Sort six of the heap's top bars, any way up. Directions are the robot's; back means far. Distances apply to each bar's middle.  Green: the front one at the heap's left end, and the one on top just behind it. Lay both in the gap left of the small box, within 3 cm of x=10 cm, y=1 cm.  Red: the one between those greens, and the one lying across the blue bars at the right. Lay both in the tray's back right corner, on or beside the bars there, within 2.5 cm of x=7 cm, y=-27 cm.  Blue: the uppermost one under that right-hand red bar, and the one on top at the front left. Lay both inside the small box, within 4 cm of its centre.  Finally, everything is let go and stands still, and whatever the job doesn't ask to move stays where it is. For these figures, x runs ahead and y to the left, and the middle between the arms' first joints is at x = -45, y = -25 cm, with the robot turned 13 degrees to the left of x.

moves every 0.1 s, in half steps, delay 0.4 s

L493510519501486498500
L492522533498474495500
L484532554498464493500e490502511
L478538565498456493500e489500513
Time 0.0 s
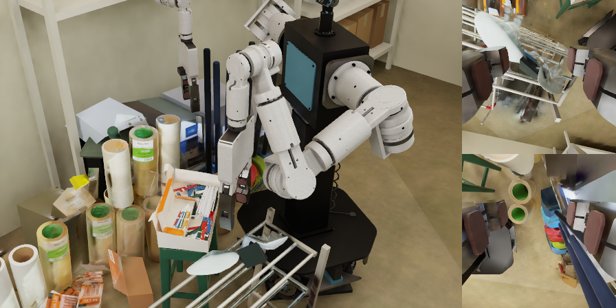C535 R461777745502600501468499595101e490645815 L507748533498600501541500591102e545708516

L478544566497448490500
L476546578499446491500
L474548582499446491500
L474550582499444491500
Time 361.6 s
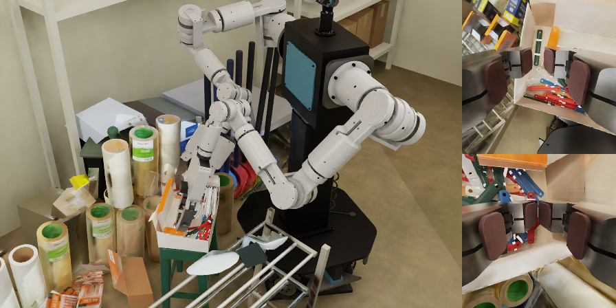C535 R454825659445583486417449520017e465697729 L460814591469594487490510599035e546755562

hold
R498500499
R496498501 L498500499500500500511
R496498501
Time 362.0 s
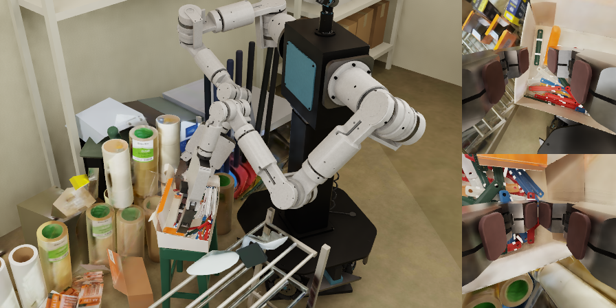C535 R454825659445583486417449520017e465697729 L460814591469594487490510599039e546755562

R500500500
R500500500 L500500500500500500511
R500498500
R500496500
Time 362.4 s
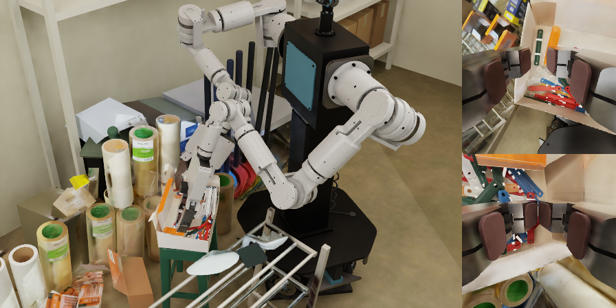C535 R454825659445583486417449521017e464697729 L460814591469594487490510599032e546755562

L500500500499500502511
hold
hold
L500500500500500500512
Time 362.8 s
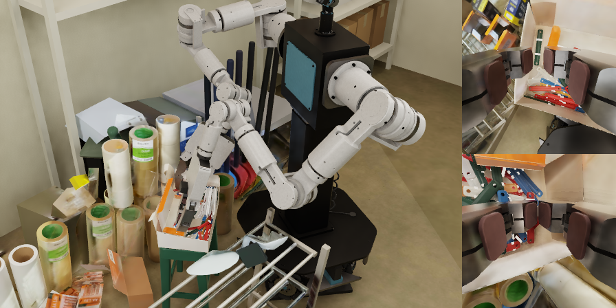C535 R454825659445583486417449521017e464697729 L460814591469594487490510599034e546755562

hold
hold
L500500500500500500511
hold
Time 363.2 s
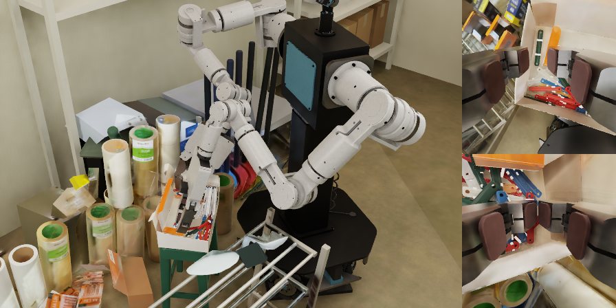C535 R453825659445582486417448521017e464697729 L460814591469594486489511599038e547755562

hold
L500500500500500500511
hold
hold
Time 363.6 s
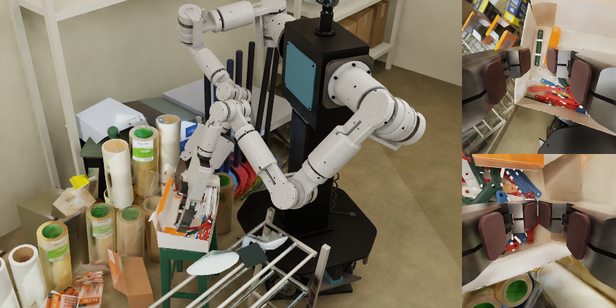C535 R453825659445582486417448521017e464697729 L460814591469594487489511599033e547755562

L500500500500500500511
hold
hold
L502500501500500500511
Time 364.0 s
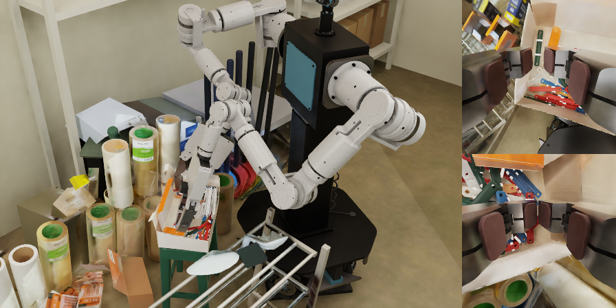C535 R453825659445582486417448521017e464697729 L460814591469594487489511599035e547755562

hold
hold
L500500500500500500511
hold
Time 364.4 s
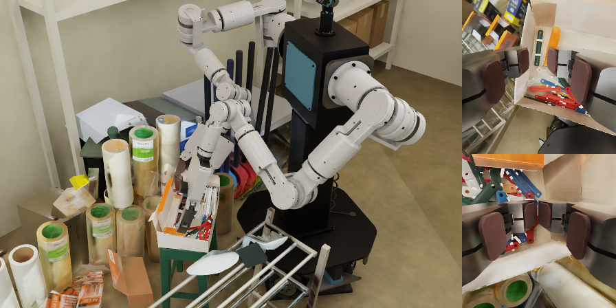C535 R453825659445582486417448521017e464697729 L460814591469594487489511599038e547755562

hold
L500500500500500500511
hold
L498500499
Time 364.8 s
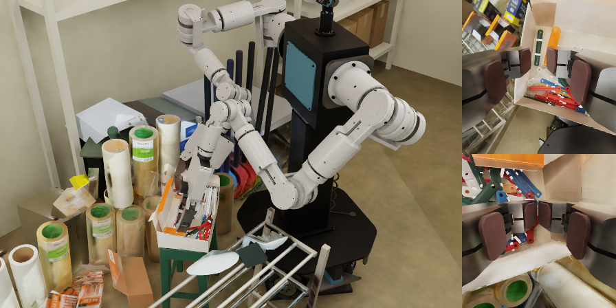C535 R453825659445582486417448521017e464697729 L460814591469594487489511599032e547755562

L500500500500500500512
L500500500
hold
L500500500500500500510
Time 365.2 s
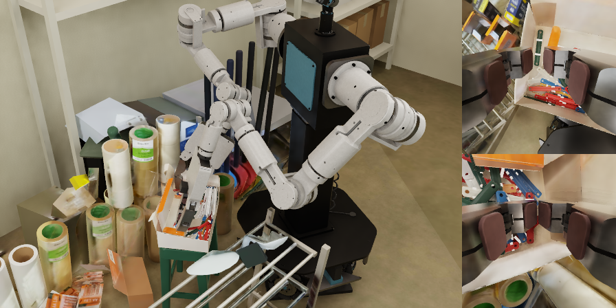C535 R453825659445582486417448521017e464697729 L460814591469594487489511599034e547755562

hold
hold
L500500500501500498512
hold
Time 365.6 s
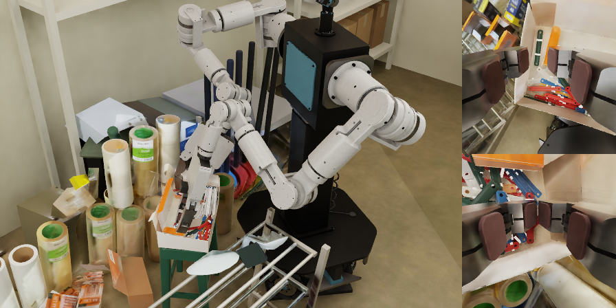C535 R453825659445582486417448521017e464697729 L460814591469594487489511599038e547755562

hold
L500500500500500500510
hold
hold
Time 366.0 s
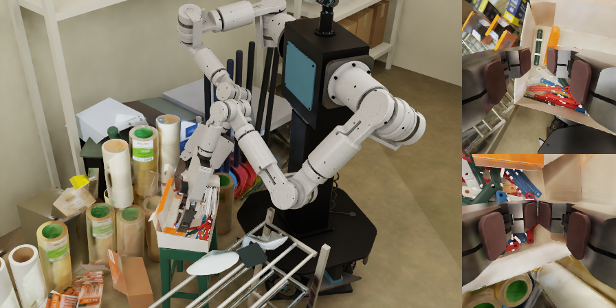C535 R453825659445582486417448521017e464697729 L460814591469594487490511599033e547755562

L500500500500500500511
hold
hold
L500500500500500500511
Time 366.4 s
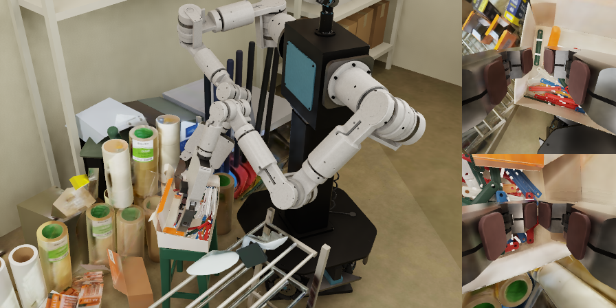C535 R453825659445582486417448521017e464697729 L460814591469594487489510599034e546755562

hold
hold
L499500502500500500511
hold
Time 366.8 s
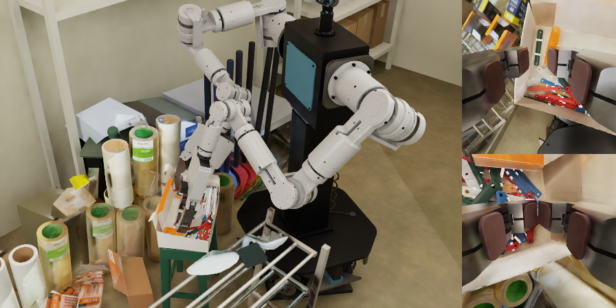C535 R453825659445582486417448521017e464697729 L460814591469594487489510599038e546755562

hold
L500500500500500500511
R496500499
R496502499
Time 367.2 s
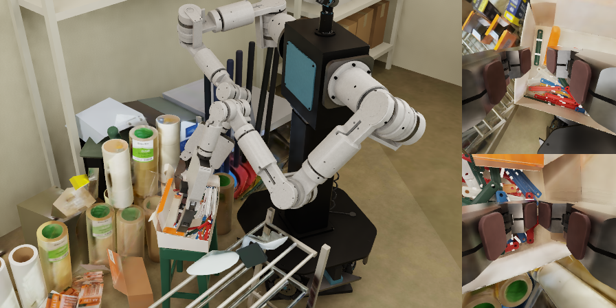C535 R453825659445582486417448521017e464697729 L460814591469594487489511599032e546755562

R496502501 L501500498500500500512
hold
R496500499
R494500498 L500502500500500500510
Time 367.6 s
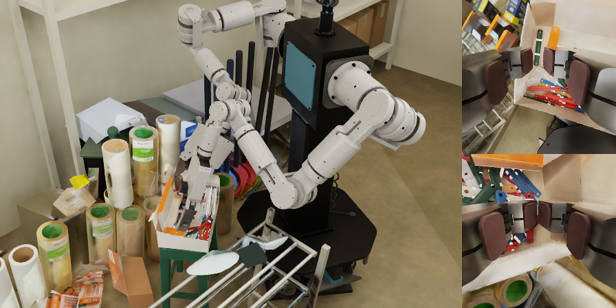C535 R453825659445582486417448521017e464697729 L460814591469594487489511599027e546755562

R496500501
R500500500
L500500500500500500512
hold
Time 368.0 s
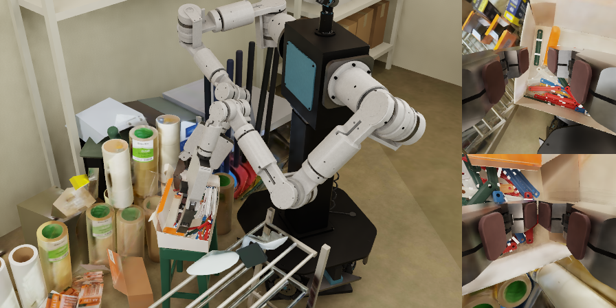C535 R452825659445582486417448521017e464697729 L460814591469594487489511599038e546755562

hold
L500500500500500500510
hold
hold
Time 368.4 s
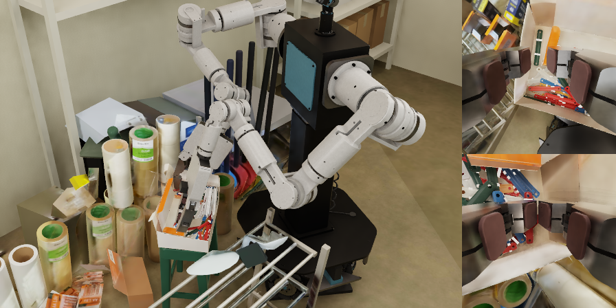C535 R452825659445583486417449521017e464697730 L460814591469594487489511599033e546755562

L500500500500500500512
hold
hold
L500500500500500500511
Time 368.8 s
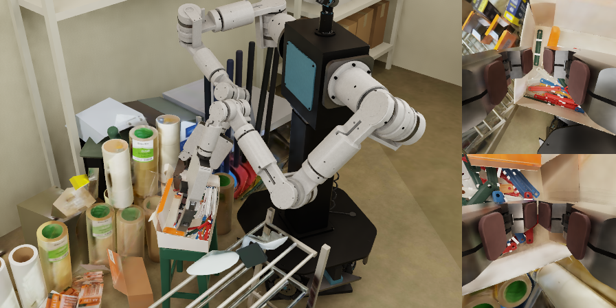C535 R452825659445583486417449521017e464697730 L460814591469594487489510599034e546755562

hold
hold
L500500500500500500511
hold
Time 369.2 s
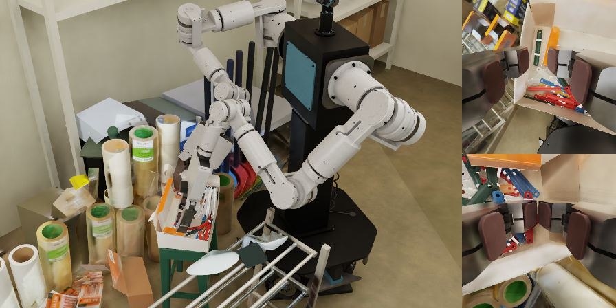C535 R452825659445583486417449521017e464697730 L460814591469594487489510599039e546755562

hold
L500500500500500500511
hold
hold
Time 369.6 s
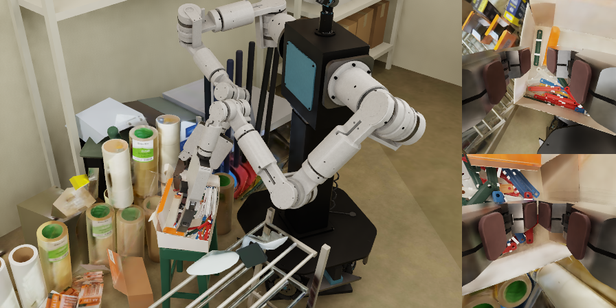C535 R452825659445583486417449521017e464697730 L460814592469594487489510599032e546755562

L500500500500500500511
hold
hold
L500500500500500500511
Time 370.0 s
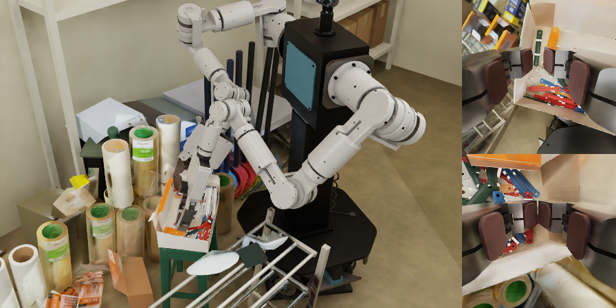C535 R452825659445583486417449521017e464697730 L460814592469594487489510599034e546755562

hold
hold
L500500500500500500512
hold
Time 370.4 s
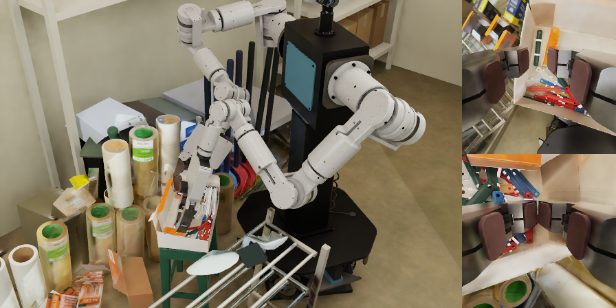C535 R452825659445583486417449521017e464697730 L460814592469594487489510599038e546755562

hold
L500500500500500500510
hold
hold
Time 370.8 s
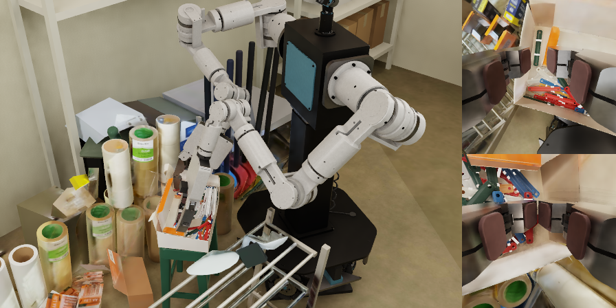C535 R452825659445583486417449521017e464697730 L460814592469594487489510599033e546755562

L500500500500500500512
hold
hold
L500500500500500500511
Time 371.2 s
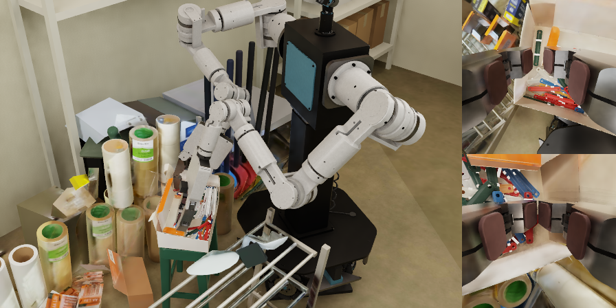C535 R452825659445583486417449521017e464697730 L460814592469594487489510599034e546755562

hold
hold
L500500500500500500511
hold
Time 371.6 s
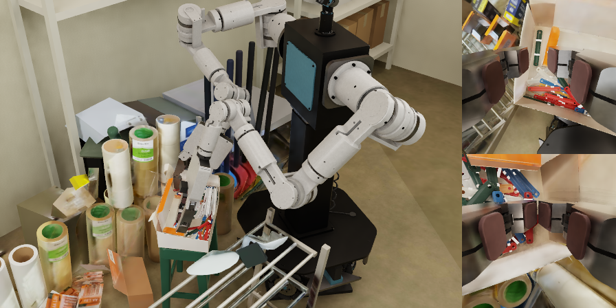C535 R452825659445583486417449521017e464697730 L460814592469594487489510599039e546755562

hold
L500500500500500500511
hold
hold
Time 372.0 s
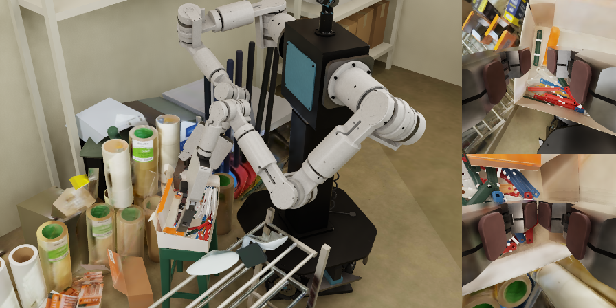C535 R452825659445583486417449521017e464697730 L460814592469594487489510599032e546755562

L500500500500500500511
hold
hold
L500500500500500500511
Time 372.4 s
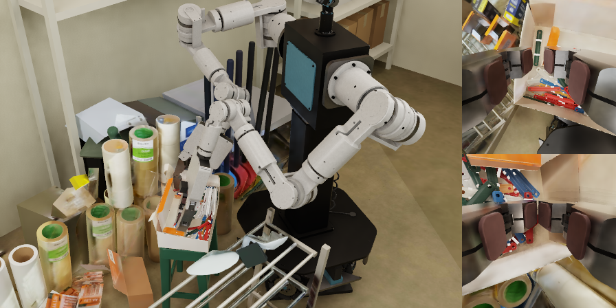C535 R452825659445583486417449521017e464697730 L460814592469594487489510599034e546755562

hold
hold
L500498500499500502511
R497500501501500503500
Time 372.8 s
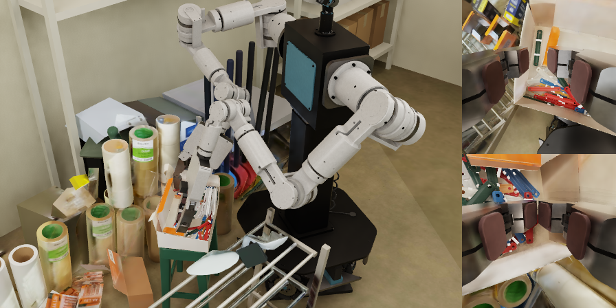C535 R452825659445583486417449521017e464697730 L460814592469594487489510599038e546755562

R496500501502500507500
R494498498502500507500 L500502500500500500511
R499502497501498504500
R496502499500500506500
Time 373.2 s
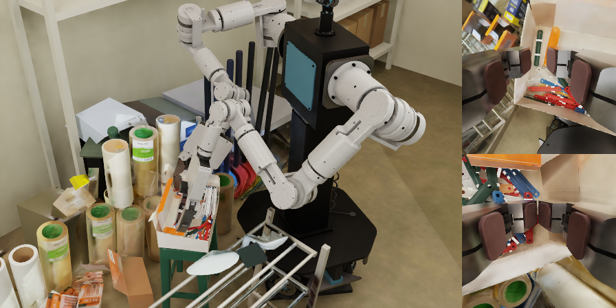C535 R452825659445583486417449521017e464697729 L460814591469594487489511599032e546755562

R496502501502500507500 L500500500500500500512
R498500499502500507500e505526491
R496498499502500507500e504530495
R500502500 L498500499500500500510
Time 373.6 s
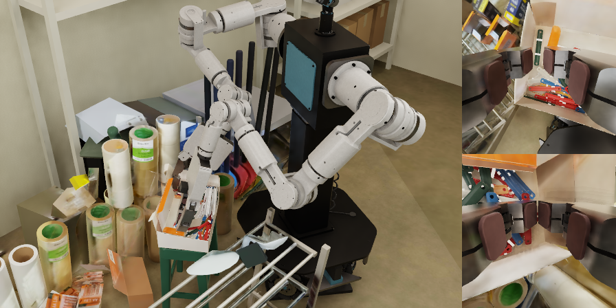C535 R450825659441580486419444521017e465698727 L460814591469594487489511599034e547755562

R500502500501500503500 L501500498
R496500499502500505500 L500500500
R496498501502500507500 L500500500500500500512
R497498501502500507500e506532496
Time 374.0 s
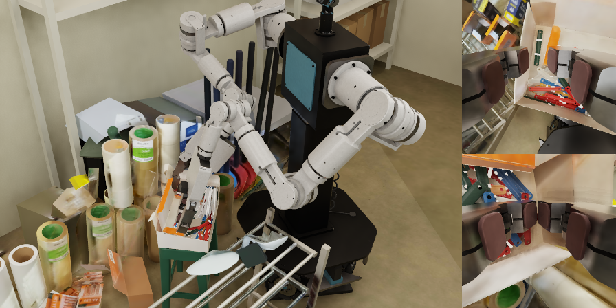C535 R450824659438577487422441521017e467702724 L460814591469594487489511599038e547755562

Re503528503
L500500500500500500511
hold
hold
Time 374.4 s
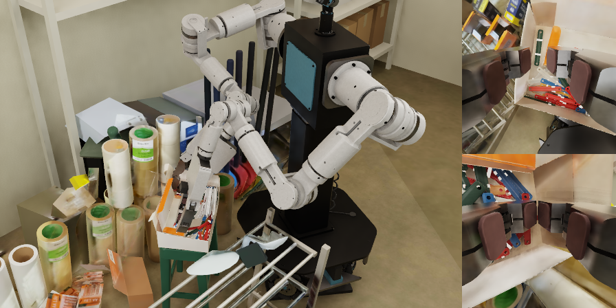C535 R449824658435575488425437519017e468704722 L460814591469594487489511599033e547755562

L500500500500500500511
hold
hold
L500500500500500500511
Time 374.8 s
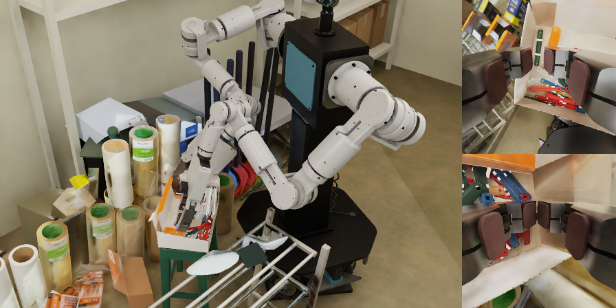C535 R449824658434574488425436519017e469707722 L460814591469594487489511599035e547755562

hold
hold
L500500500500500500511
hold
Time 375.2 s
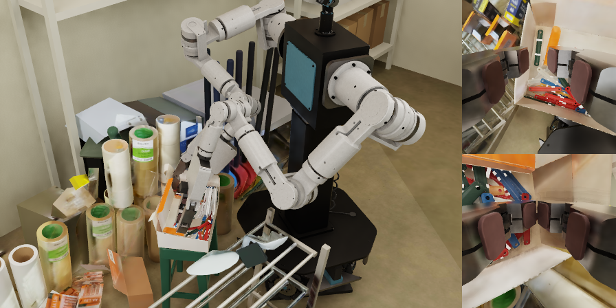C535 R449824658434574488425436519017e469707722 L460814591469594487489511599038e547755562

hold
L500500500500500500511
hold
hold
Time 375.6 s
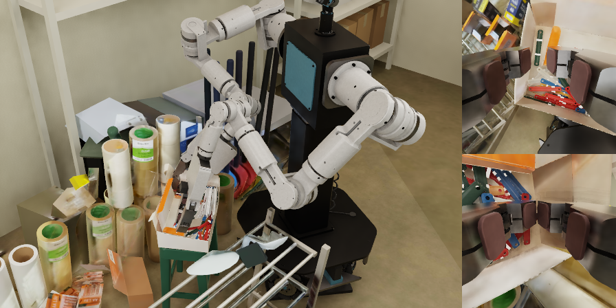C535 R449824658434574488425436519017e469707722 L460814591469594487489511599032e547755562

L500500500500500500511
hold
hold
L500500500500500500512
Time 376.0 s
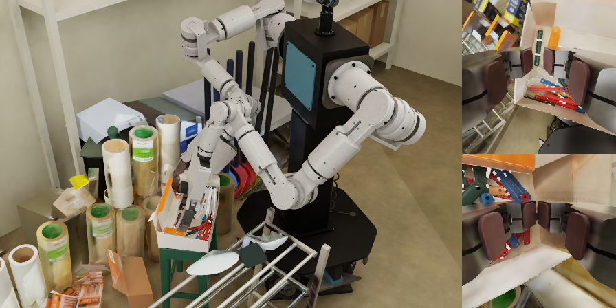C535 R449824658434574488425436519017e469707722 L460814591469594487489511599034e547755562

hold
hold
L500500500500500500511
hold
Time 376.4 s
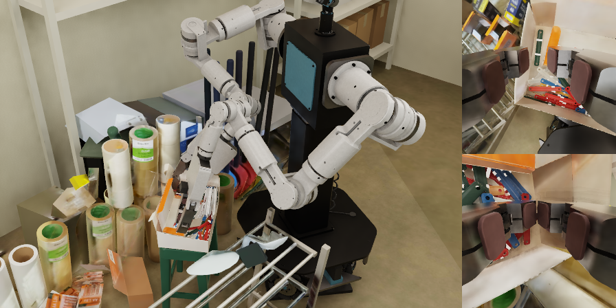C535 R449824658434574488425436519017e469707722 L460814591469594487489511599038e547755562

hold
L500500500500500500511
hold
hold
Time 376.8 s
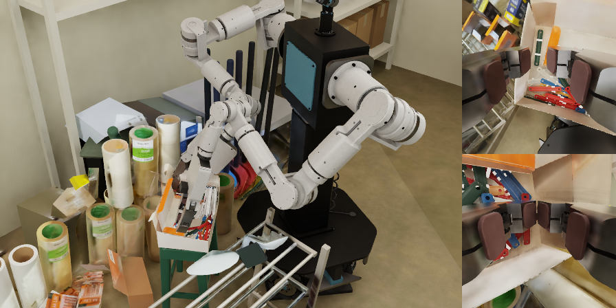C535 R449824658434574488425436519017e469707722 L460814591469594487489511599033e547755562

L500500500500500500511
hold
hold
L500500500500500500511
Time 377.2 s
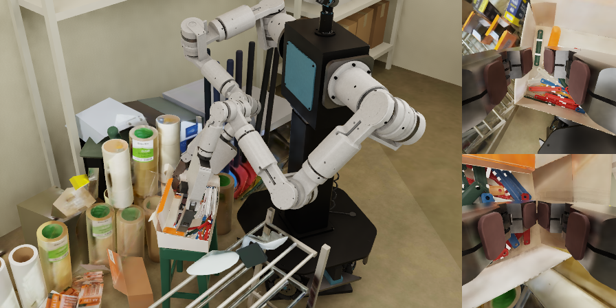C535 R449824658434574488425436519017e469707722 L460814591469594487489511599035e547755562

hold
hold
L500500500500500500511
hold
